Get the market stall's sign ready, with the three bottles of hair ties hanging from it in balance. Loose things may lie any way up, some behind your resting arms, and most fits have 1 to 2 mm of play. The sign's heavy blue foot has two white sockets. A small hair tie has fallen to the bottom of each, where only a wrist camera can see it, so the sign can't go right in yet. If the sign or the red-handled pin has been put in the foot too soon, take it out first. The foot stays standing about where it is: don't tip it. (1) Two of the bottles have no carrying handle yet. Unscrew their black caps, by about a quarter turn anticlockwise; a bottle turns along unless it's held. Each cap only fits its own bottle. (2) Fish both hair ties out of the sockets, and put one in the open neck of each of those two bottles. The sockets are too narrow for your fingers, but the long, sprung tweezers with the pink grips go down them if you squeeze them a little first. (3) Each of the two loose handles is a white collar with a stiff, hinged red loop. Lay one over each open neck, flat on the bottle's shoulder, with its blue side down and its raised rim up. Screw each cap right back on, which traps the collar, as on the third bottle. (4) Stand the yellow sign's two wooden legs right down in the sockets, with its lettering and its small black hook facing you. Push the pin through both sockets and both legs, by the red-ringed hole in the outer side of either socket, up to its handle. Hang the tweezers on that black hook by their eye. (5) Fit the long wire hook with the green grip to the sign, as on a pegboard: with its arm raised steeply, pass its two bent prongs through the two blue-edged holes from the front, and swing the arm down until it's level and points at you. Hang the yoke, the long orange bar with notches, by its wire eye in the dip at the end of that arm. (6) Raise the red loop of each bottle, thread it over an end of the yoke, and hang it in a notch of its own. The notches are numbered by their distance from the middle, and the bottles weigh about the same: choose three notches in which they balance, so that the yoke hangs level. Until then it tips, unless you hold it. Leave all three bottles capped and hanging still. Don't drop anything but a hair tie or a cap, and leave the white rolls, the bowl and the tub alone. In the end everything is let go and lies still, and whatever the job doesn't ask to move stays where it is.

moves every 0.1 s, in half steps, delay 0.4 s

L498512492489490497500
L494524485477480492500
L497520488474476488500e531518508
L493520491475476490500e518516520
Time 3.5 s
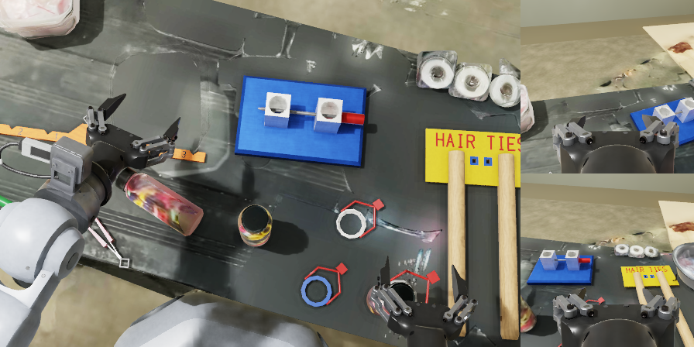C578 R556726270513560579599497487090e545650126 L460726327532558575592499461090e396672191

L497520488475480492500
L499522488475478490500
L495522489476480494500e450500566
L498526486473480493500e470504556
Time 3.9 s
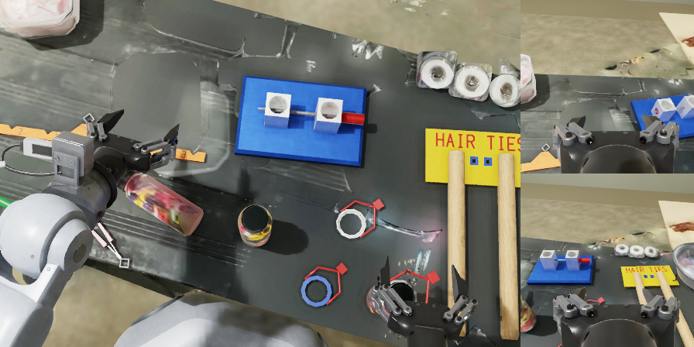C578 R556726270513560579599497487090e545650126 L458732324525569568596489475090e400674191

L496526487473480493500
L497526488475478492500
L494526487475478490500e513514532
L492526488473478491500e511512534
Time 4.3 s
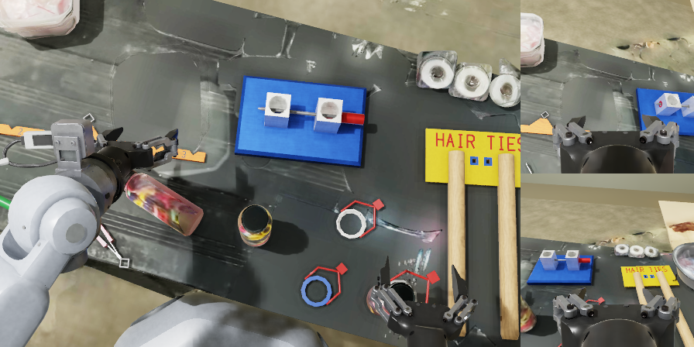C578 R556726270513560579599497487090e545650126 L457737320520580557598479495090e395675201

L487526491474476495500
L493526491475476492500
L495528489473476491500e510510535
L490528488473476491500e491504544
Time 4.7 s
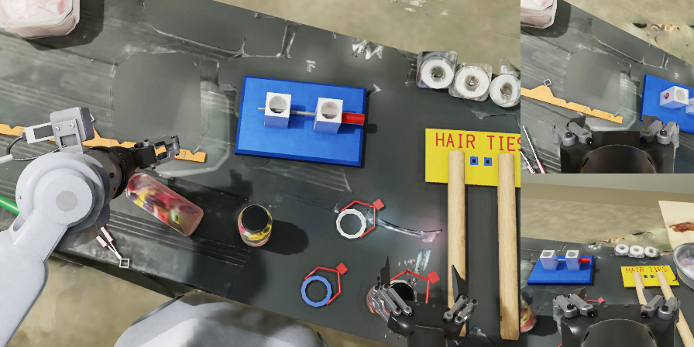C578 R556726270513560579599497487090e545650126 L457743316517589542595474515090e397678207

L487528491474478495500
L492528486473476493500
L495526489473476491496e490500540
L490528488473476491500e473492547
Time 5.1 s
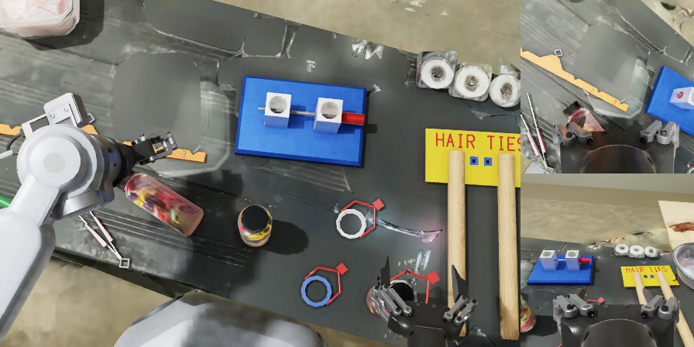C578 R556726270513560579599497487090e545650126 L455748313517595526589474537090e402681213

L483530490474478495500
L493532483473478493500
L494528485473476491500e483494538
L492528486473476491500e470488543
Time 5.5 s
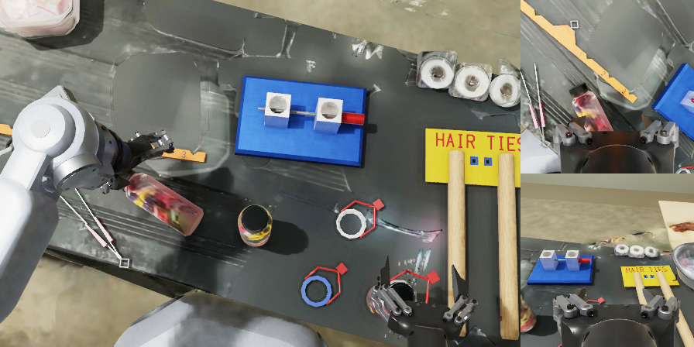C578 R556726270513560579599497487090e545650126 L454754310521597510580478556088e402682220

L483528490476480496500
L492524488478482496500
L497518490482484495500e479488531
L497510497491492496500e463480531
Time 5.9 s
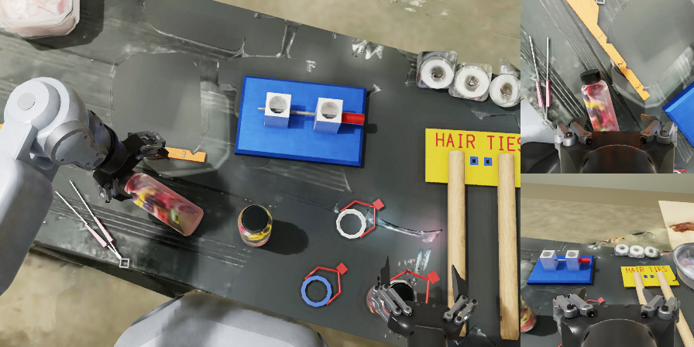C578 R556726270513560579599497487090e545650126 L454759306526596496569484570087e401681226

L489512497492496500500
L500512494489492497500
L498514494486488495500e478486527
L498512494486488495500e469480529
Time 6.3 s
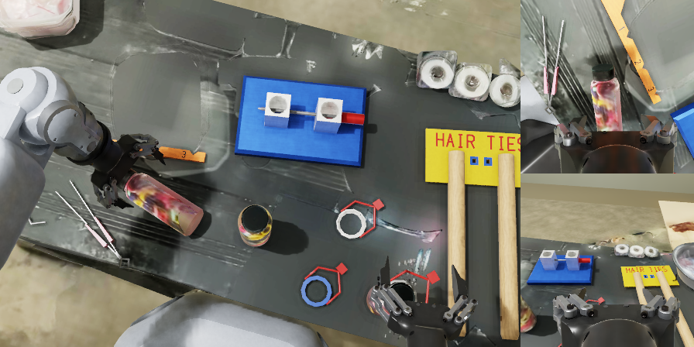C578 R556726270513560579599497487090e545650126 L452763304531594484558494581087e397679232

L488512495490494501500
L499506496
Le491494507
Le491494505
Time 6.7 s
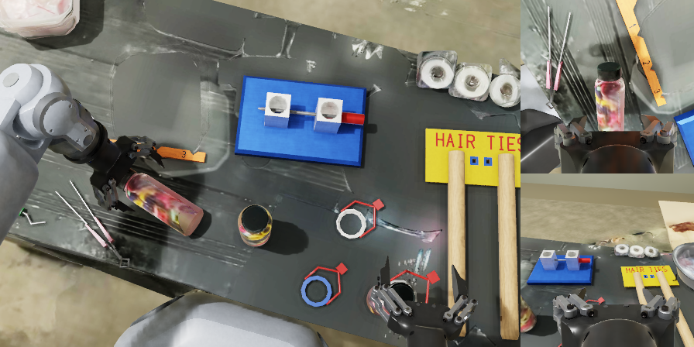C578 R556726270513560579599497487090e545650126 L452766302535591479553499585087e394677236

hold
hold
hold
L508522498502500499490
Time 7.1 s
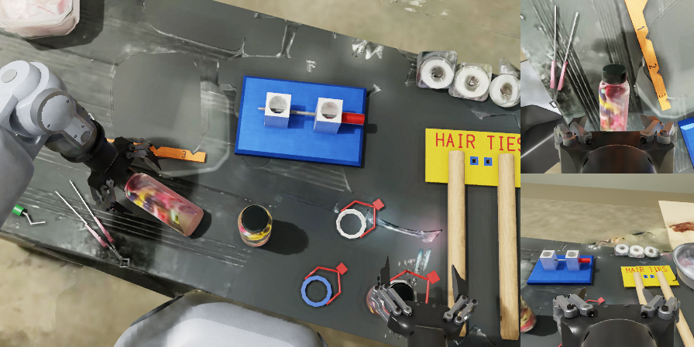C578 R556726270513560579599497487090e545650126 L451767302536590476551502586086e391676239

L515540496502500499490
L517544487498500501493e500496516
L511524493e487488522
L501520496501502502493
L505520496500502500493
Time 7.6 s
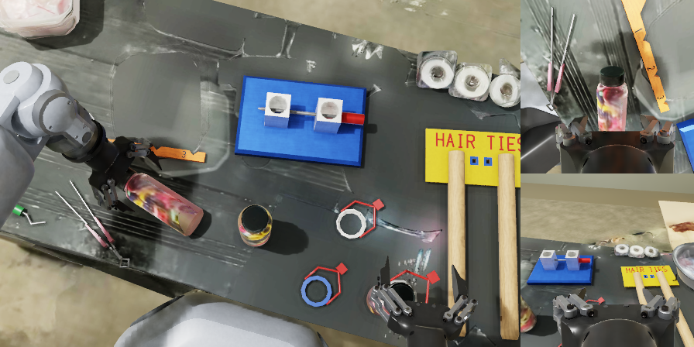C578 R556726270513560579599497487090e545650126 L451768303536591478551501586084e391675239

L509522493498502501495
L508518498
L508514498e495494512
L505514496e491492513
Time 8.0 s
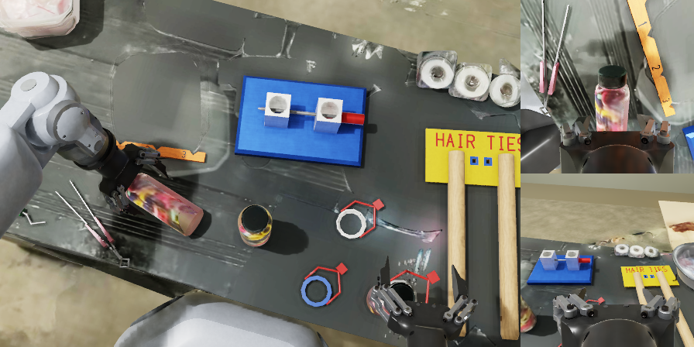C578 R556726270513560579599497487090e545650126 L454774301536591478551501586075e391675241

L501514498
L505514496
L506510498
L504504499500502500460
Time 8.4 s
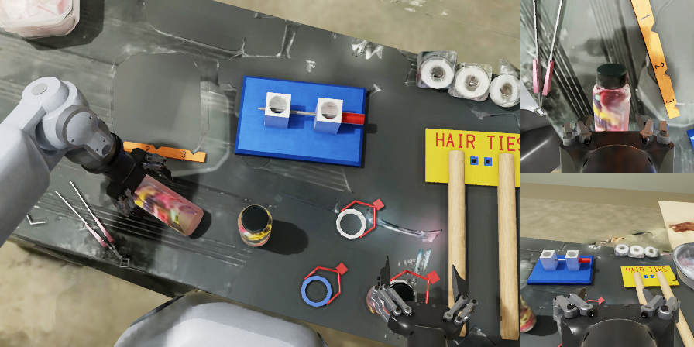C578 R556726270513560579599497487090e545650126 L456778300536590477552502586070e392675243

L502500499502502499460
L502500499502500499460
L501500498500500500460
L499500498500500500460
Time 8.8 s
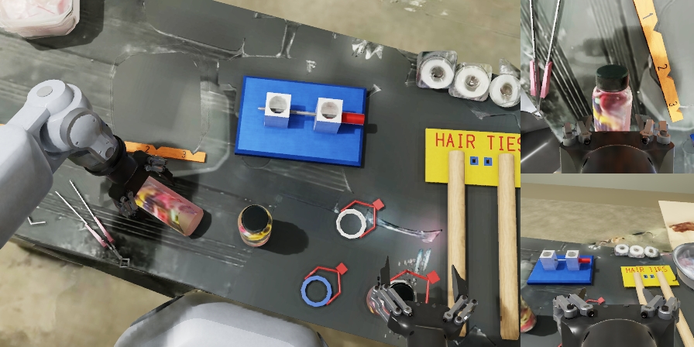C578 R556726270513560579599497487090e545650126 L456780300535591476552502586065e392675244

L499500498500500500460
hold
hold
hold
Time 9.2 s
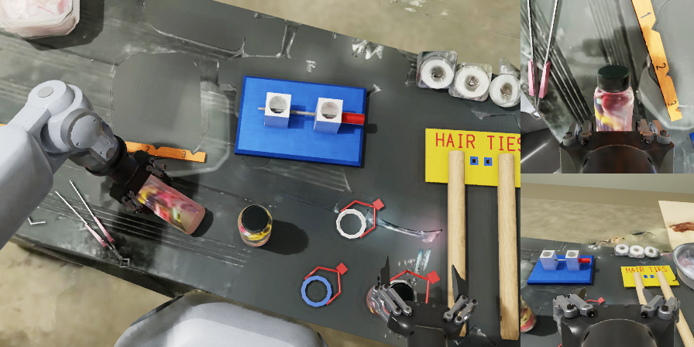C578 R556726270513560579599497487090e545650126 L457780300535591477552501585052e392675244

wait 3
L500470506504504501490
L501442512509508502490
L505436517510508499490
L508454523518516499490
L508470529528522503490
L511476534530524502490e472478510
L515480531530526502490e474480511
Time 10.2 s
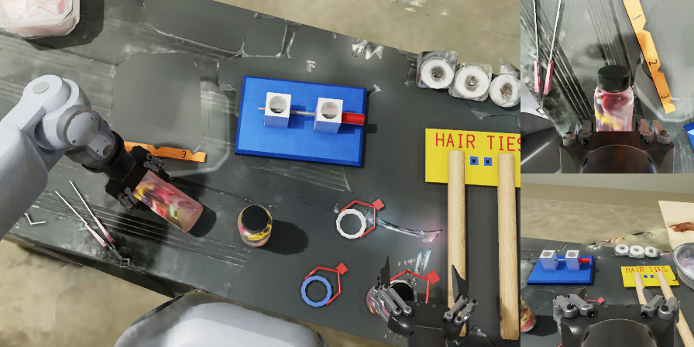C578 R556726270513560579599497487090e545650126 L456774301534592479554499584052e389673243

L508482535530526504490
Re513498501 L515480533530526502490
Re513498501 L511482534530526502490
L510484530528526503490
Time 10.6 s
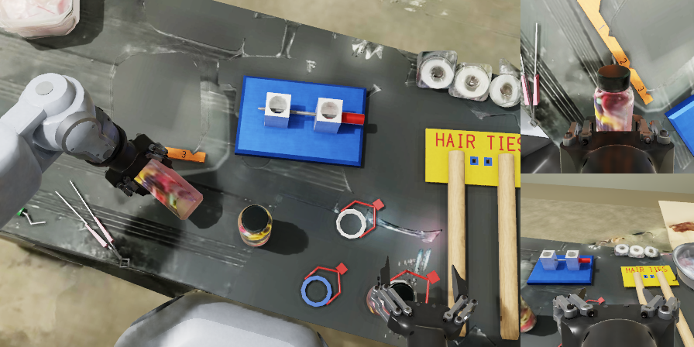C578 R556726270513560579599497487090e545650126 L457768308530595492566485574051e384670243

L510486528528524503490
L512484530530524502490
L512484528528524503490
L512484528528526503490
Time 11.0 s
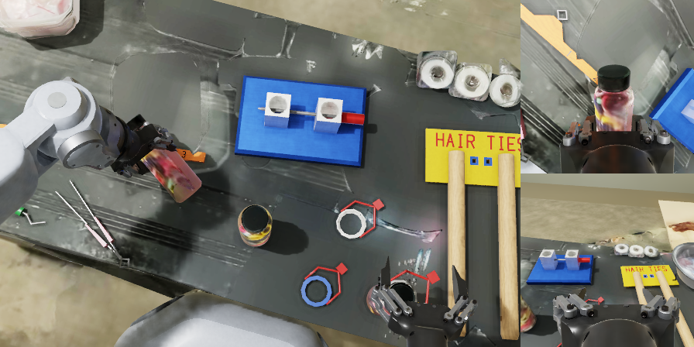C578 R556726270513560579599496487090e547650126 L459764316528596509578472555051e381667244

L510486530528526503490
L509486531528524503490
L509486531528524503490
L509484533530524504490
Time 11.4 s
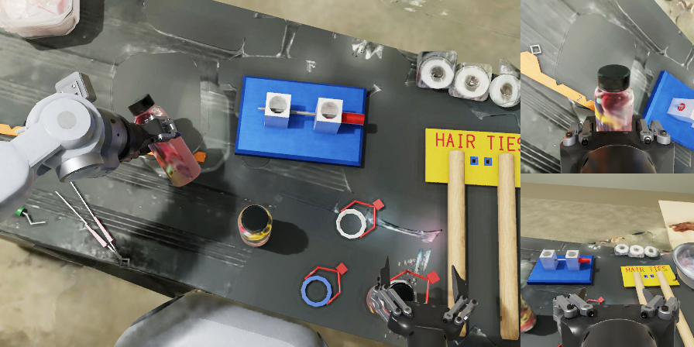C578 R556726270513560579599497487090e547650126 L460760324528593525587464534051e378665244

L509484533530524504490
L511484532528524503490
L510486535528524503490
L506488536528524505490e495494504
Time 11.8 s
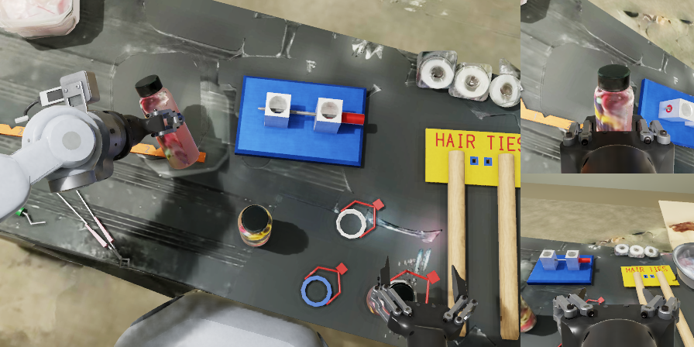C578 R556726270513560579599497487090e547650126 L462757331532587539592462510051e375662245

L503488534528524505490e497496503
L505488534528522503490
L503490532528522505490
L504488536530524504490
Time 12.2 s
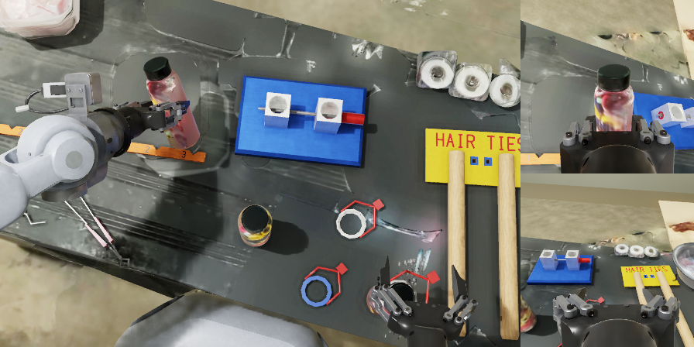C578 R556726270513560579599497487090e547650126 L464753339538577551592464485051e372659246

L504488536530524504490
L499490535528522505490
L503492526528522505490
L503494520528522505490
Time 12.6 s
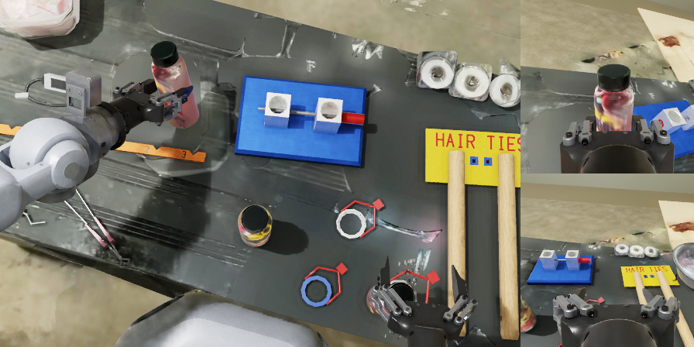C578 R556726270513560579599497487090e547650126 L466750346546566559588472462051e372658248

L504506478524520504490
L506516446522518504490
L505522449509512504490
R475502513498492499494 L501522450502504501490
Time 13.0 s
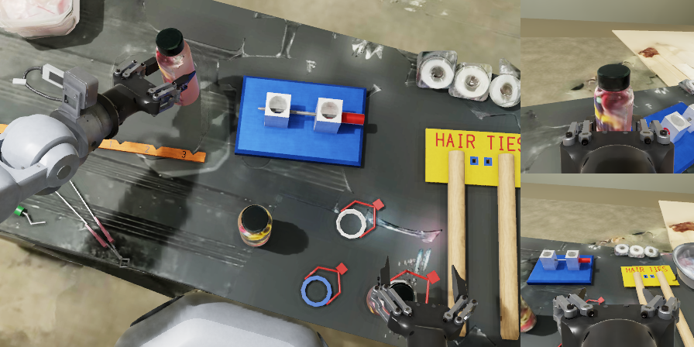C578 R556726270513560579599497487090e547650126 L468746352555553564580485442051e372657250

R452506528494486500494 L501514444
R440504537494482500495 L505526420500504500490
R459498526498488499500 L505518445e496506472
R459500524496488499493 L501516450501502502490e498506469
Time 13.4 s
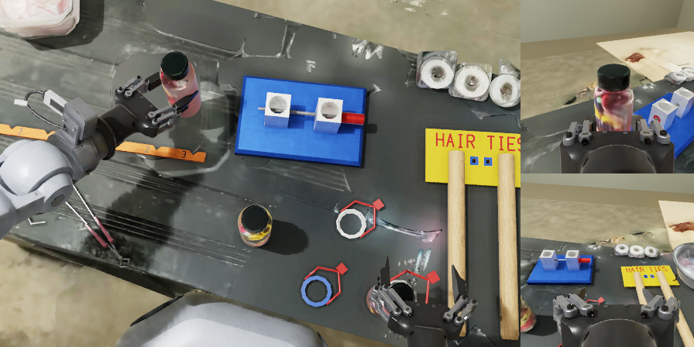C578 R555727271512560579599496488090e547650127 L469748345561546564574495433051e371657247

R448506529494486500493 L505514443504502499490
R440500539496482499495 L508520425
R459502524496488499500e523524529 L506518446
R460504521496488499493 L506516446500502500490
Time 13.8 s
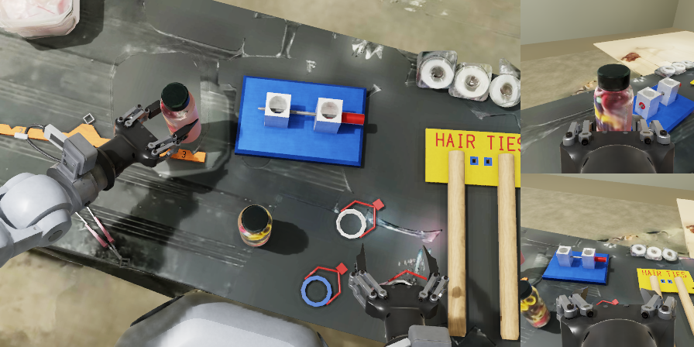C578 R546728276505563577600495498083e550656132 L469751333562546564573496432051e369657242

R449508526494484500494 L506514440504502501490
R441506535494482500495 L507526419
R461506523496488499500 L507518442500502500490
R456506520496488499494 L506524453
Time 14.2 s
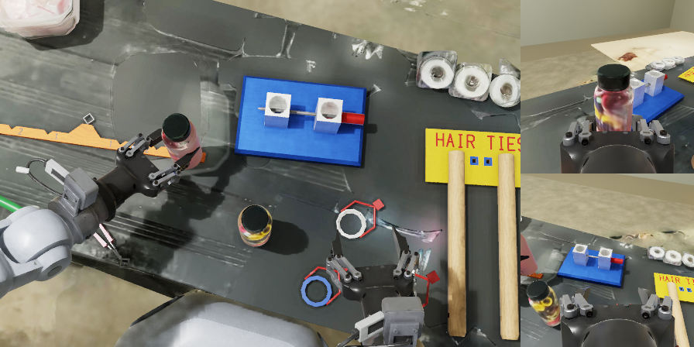C578 R537728281499566575600495507078e553661137 L470754322563545564572497431051e369658238

R442510522491484498495 L503536451502502499490
R432506531492482500500e595522596 L503550437
R432506525494482500500e657500633 L500534461
R435510514494476493500 L498514486
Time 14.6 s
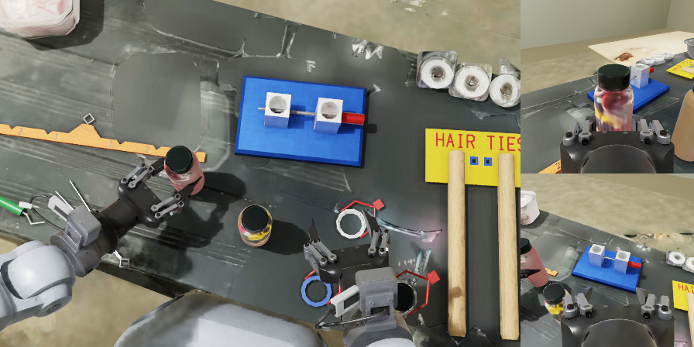C578 R528729287491569572598495517071e556667145 L471757311563543564571499430051e368658233

R426508510493478496500
R427508508493480498500e565492631
R429508507493478496500e550490629 Le503504489
R431508505493478496500 Le503504489
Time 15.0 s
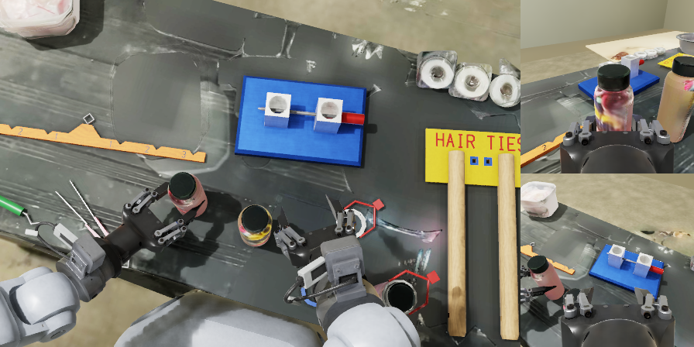C578 R516731292484573567596496528067e573671163 L472763302564543564571499429051e371661230

R427506508493480498500
R427508506493482498500
R436506507495482497500
R460506505497488497500e502484576
